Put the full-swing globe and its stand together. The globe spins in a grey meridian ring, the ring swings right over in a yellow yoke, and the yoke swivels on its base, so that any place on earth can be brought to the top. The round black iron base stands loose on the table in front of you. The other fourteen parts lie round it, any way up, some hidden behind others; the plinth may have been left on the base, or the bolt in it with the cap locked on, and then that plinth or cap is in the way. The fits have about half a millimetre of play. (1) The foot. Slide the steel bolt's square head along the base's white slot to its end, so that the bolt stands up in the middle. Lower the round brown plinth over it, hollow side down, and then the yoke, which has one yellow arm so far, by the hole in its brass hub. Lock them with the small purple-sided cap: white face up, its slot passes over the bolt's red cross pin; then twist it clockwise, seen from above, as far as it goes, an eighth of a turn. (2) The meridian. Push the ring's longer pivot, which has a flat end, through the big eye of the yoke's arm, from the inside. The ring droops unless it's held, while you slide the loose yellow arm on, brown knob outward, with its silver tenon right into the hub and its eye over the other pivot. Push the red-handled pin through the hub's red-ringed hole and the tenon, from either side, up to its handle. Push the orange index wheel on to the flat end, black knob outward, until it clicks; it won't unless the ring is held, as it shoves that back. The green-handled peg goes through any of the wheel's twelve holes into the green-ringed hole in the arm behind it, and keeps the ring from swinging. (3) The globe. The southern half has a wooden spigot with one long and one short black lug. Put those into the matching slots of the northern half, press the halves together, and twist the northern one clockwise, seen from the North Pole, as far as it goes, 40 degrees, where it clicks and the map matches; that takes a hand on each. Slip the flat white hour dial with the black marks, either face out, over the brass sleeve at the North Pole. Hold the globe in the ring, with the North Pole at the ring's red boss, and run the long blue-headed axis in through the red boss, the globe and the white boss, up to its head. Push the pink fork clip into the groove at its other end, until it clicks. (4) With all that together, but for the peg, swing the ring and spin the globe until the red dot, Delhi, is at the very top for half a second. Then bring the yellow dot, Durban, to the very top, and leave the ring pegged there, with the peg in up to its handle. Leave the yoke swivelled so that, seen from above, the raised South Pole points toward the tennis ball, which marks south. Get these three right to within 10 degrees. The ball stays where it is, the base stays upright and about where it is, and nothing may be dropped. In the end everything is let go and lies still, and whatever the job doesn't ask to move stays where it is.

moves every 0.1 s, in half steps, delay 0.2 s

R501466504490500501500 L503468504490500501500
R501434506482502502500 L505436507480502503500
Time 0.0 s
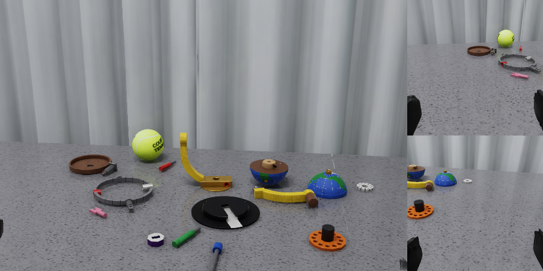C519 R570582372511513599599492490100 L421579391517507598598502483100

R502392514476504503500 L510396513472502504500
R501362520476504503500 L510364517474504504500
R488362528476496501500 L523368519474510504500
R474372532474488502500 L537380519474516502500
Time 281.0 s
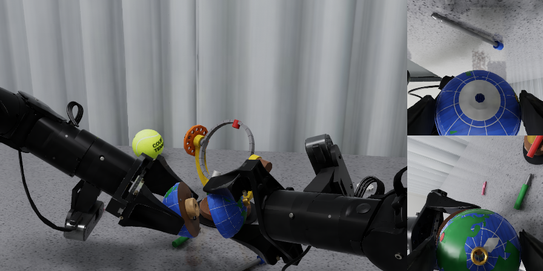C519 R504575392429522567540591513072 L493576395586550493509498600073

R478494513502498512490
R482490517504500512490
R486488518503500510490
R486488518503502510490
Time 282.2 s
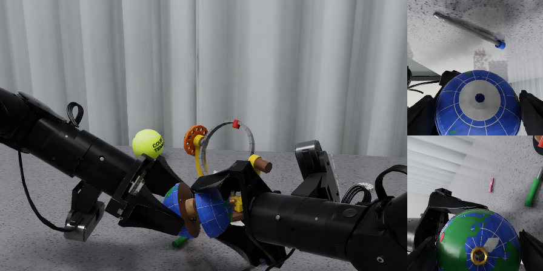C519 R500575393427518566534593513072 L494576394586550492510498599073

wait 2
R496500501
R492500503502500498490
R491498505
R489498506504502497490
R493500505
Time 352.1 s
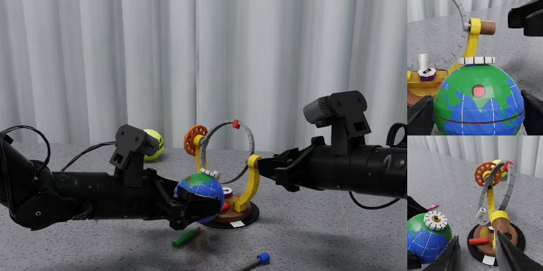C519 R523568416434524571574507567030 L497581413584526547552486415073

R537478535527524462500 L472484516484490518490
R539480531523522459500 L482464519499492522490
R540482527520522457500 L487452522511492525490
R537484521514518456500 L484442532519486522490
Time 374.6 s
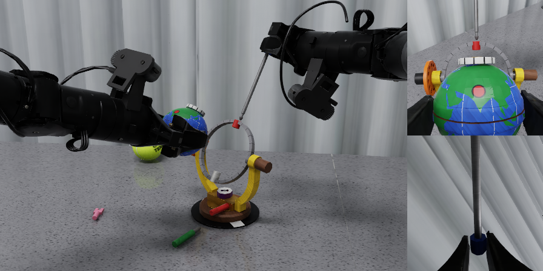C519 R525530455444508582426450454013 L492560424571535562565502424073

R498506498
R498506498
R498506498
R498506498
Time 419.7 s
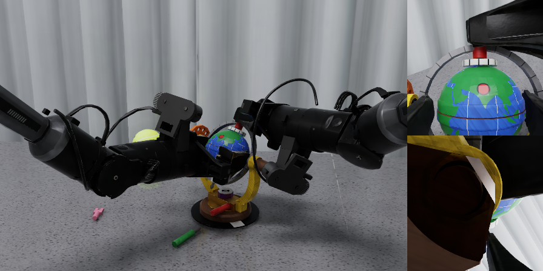C519 R514557444442511580427450454013 L508572438573514567567504426078

L490494489
L477486477
L463478465
L456472456
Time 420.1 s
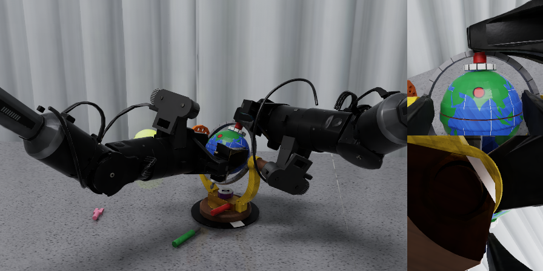C519 R514557444442511580427450454013 L507570437573513567567504426078

L455470454
L471486468
L487502482496504503500
L499516490495502505500
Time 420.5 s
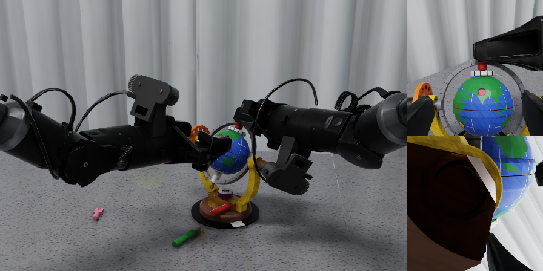C519 R514557444442511580427451454013 L500563432573512568568504427078

L501520494495502505500
L501518494495502505500
L499516496
L501514496
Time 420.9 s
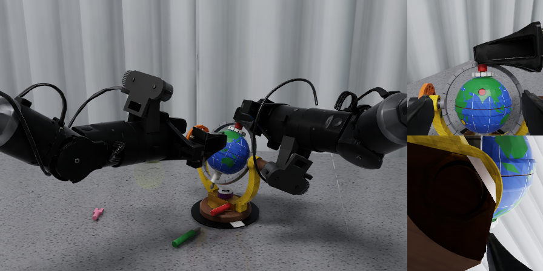C519 R514557444442511580426451453013 L499562431573513568568504426078

L501510496
L502504498
hold
hold
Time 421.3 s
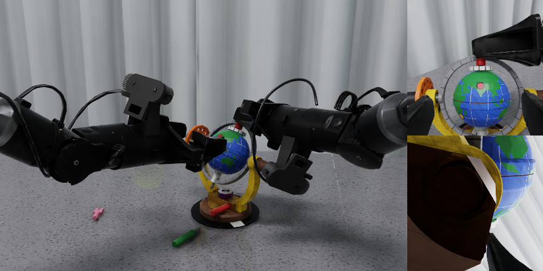C519 R514557444442511580426451453013 L499564430573515567567504426078

hold
hold
R500498500 L480502505497488496460
R500494500500496502500 L463506511495478493460
R503498504491496511500 L445512514493468493462
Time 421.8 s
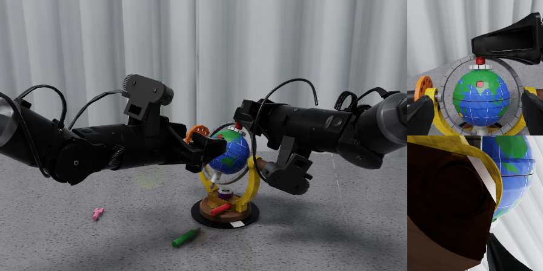C519 R514557444442511580426451453013 L498564430573515567568503426070

R507502507485496520500 L437514513493464493481
R509506507479498527500 L431520510491462495493
R509506507478498529500 L426526506490462497500
R507506507478496529500 L426536502488462502500
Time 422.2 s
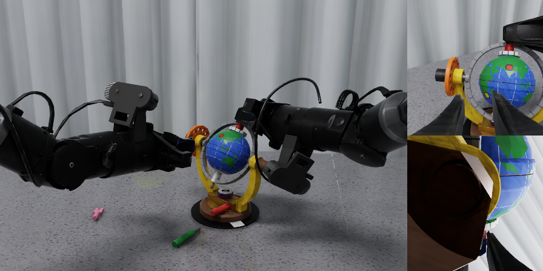C519 R515557445440512579429446455013 L490567432561518578579497439024

R507508509478496527500 L425542498487464506500
R503504506483498523500 L447532497491474507500
R503504504485498520500 L448538491489478510500
R505506503483498523500 L446546487487478512500
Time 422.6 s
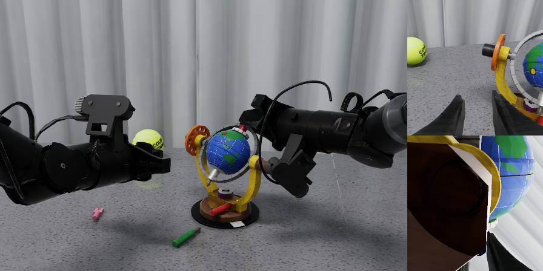C519 R517559447438514577438432462013 L477573432542524587590492458024

R503504504485498520500 L452546486487482512500
R503504504485498520500 L451552483484482514500
R503504504485496522500 L451556479482482515500
R503504504485496520500 L455556478482486517500
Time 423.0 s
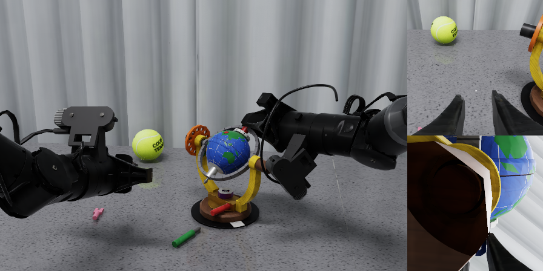C519 R518561448437514576444423469013 L467578430529532590596491473024

R500500502490498516500 L461558481484488516500
R498498500495498509500 L472554486484492514500
R498494498499498506500 L480550489486496514500
R498494498 L487548492488500514500
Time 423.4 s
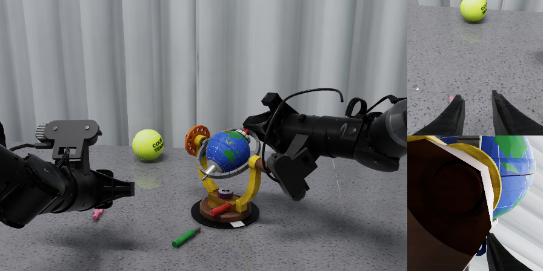C519 R519562448436515575451417474013 L458585427516541590599492486024

R498494498 L491540493490502514500
R498494498 L496540499492504513500
R498494498 L499538504492504513500
R498494498 L501540506492506513500
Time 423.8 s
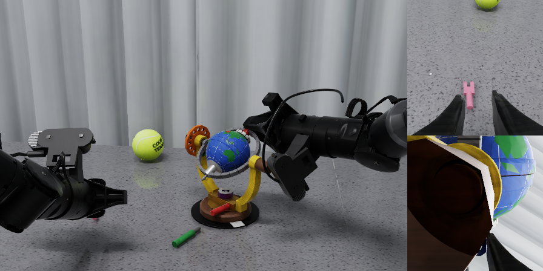C519 R519562449435515575451416474013 L455588426511545589599493491024

R498494498 L503536508493506511500
R498494498 L505536507493506509500
R498494498 L507534509493508509500
R498496498 L511530507495510509500
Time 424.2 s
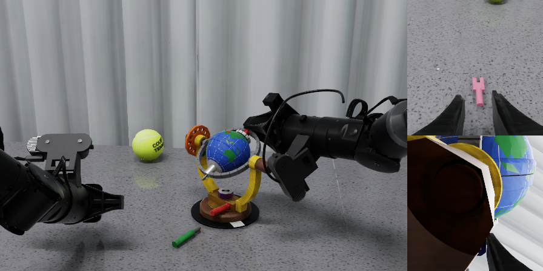C519 R519562449435514575452416474013 L453591427508547588600495494024

R498496498 L514524502495510509500
R498496500 L518522500495512507500
R498496500 L518520498495510507500
R498496500 L518520498495510507500
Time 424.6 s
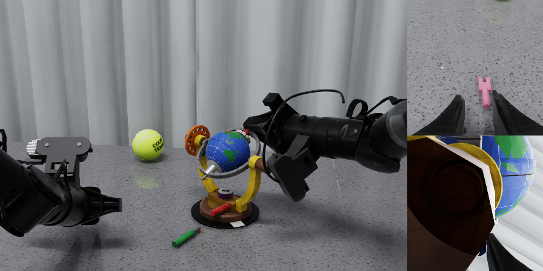C519 R519562448435514575452416474013 L452593429506548588600496495024

R498496500 L518520498495512507500
L514516498497510506500
L510508499499506504500
L504504499
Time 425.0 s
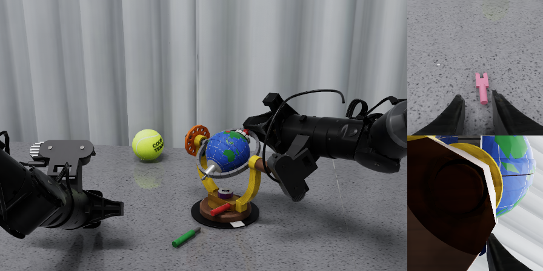C519 R519562448435514575452416474013 L453594428508549587600498492024

hold
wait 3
L503506510500496500500
L504512518500492498500
L504510516500492498500
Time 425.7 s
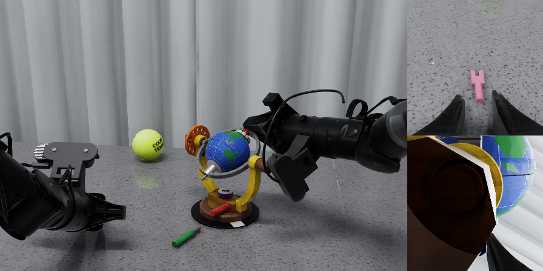C519 R519562448435514575452416474013 L454595428509550586600499491024

L500506518502490498500
L497502519504492497500
L494500517503492495500
L494498517503494495500
